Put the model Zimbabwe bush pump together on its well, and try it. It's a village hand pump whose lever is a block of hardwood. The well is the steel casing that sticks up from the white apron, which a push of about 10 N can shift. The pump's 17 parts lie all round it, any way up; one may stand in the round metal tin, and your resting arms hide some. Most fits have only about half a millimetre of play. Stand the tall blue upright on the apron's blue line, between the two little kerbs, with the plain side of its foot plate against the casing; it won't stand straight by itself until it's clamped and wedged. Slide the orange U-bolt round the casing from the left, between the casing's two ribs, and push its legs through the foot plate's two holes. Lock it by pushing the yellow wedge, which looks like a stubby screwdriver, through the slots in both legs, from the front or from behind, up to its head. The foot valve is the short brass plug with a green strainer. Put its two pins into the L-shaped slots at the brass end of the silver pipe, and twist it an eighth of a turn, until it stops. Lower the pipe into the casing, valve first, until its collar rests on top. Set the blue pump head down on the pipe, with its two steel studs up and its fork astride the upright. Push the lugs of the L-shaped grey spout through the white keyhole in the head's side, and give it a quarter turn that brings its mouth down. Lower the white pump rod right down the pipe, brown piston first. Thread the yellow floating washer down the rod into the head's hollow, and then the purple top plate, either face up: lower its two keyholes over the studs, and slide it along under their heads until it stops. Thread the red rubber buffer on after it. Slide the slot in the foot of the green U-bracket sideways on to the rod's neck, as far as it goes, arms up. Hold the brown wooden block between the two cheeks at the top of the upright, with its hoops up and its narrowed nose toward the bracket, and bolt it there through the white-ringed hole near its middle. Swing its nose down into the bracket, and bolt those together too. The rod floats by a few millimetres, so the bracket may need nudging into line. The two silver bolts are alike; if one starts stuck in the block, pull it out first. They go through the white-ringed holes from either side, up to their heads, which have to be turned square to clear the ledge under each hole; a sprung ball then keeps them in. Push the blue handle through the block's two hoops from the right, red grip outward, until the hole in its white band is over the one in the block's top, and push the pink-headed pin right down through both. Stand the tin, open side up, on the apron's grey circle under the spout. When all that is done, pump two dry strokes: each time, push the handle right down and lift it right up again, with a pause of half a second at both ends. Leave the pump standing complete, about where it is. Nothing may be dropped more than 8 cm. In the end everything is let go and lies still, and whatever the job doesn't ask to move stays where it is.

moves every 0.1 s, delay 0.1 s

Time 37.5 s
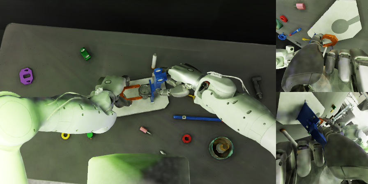C573 R516737326428569489516501401024e601674253 L489747321527596501482504598052e432637274

L504500501
L503500500
L503500500
L503501501
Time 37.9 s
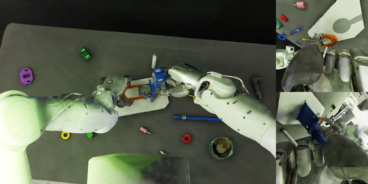C573 R516737326428569489516501401024e601674253 L491747321527596501483504598052e435636274

L503501500
hold
L502501500e507497501
L503501500e508498501
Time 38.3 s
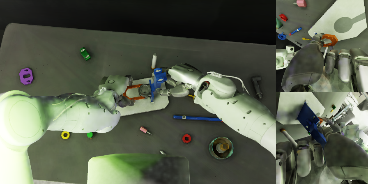C573 R516737326428569489516501401024e601674253 L492747322527596501482504598052e436636275

L503500500
L503500501
L503501501
hold
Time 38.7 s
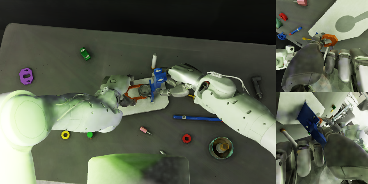C573 R516737326428569489516501401024e601674253 L493747322527596501483504598052e439636275

L502501500
L503500500
L502500500
L502501500
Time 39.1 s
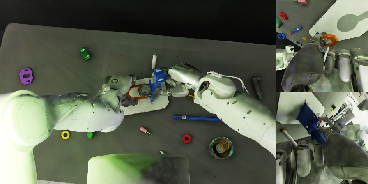C573 R516737326428569489516501401024e601674253 L495747322527596501483504598052e439636275

L503501501
L502501500
L501501500
L502501500
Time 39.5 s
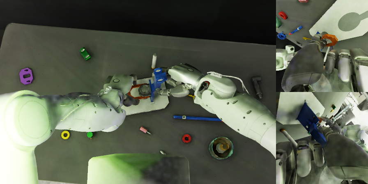C573 R516737326428569489516501401024e601674253 L496747322527596501483504598052e440636275

L503500500
L503500500
hold
L502501500
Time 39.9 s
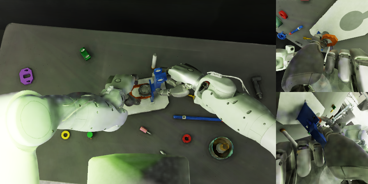C573 R516737326428569489516501401024e601674253 L497747322527596501483504598052e441637275

L502501500
L502501500
L502501501
L503501500
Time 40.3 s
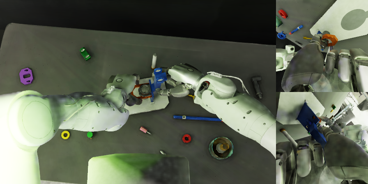C573 R516737326428569489516501401024e601674253 L498747323527596501483504598052e442637275

L503501500
hold
L500500500
hold
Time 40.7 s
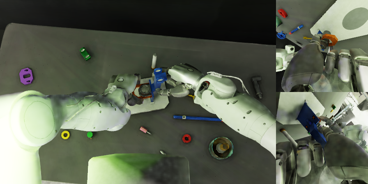C573 R516737326428569489516501401024e601674253 L499747323527596501482504598052e442637275

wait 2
L500500500500500500514
L500500500500500500514
L500500500500500500512
hold
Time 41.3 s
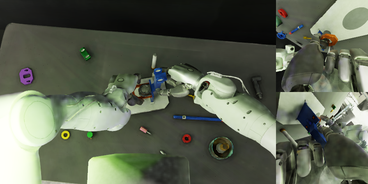C573 R516737326428569489516501401024e601674253 L499747323527596501482504598060e442637275

hold
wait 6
L493500498
L486500497
L481500497
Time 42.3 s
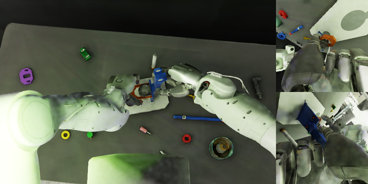C573 R516737326428569489516501401024e601674253 L497747322526596501482504598062e441637275

L477500496
L482500497500500500491
L489501498500500500491
L496504500500500500478
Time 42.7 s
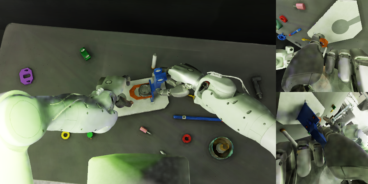C573 R516737326428569489516501401024e601674253 L489747321526596501482504598057e436635274

L499506501500500500482
L501505500500500499477
L502504501501500499483
L502502501500500500478
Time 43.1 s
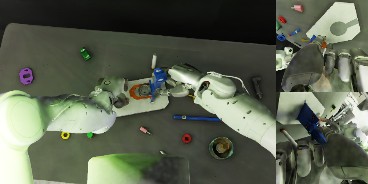C573 R516737326428569489516501401024e601674253 L488749321527596501482504598020e436637275

L502501500500500500484
hold
hold
hold
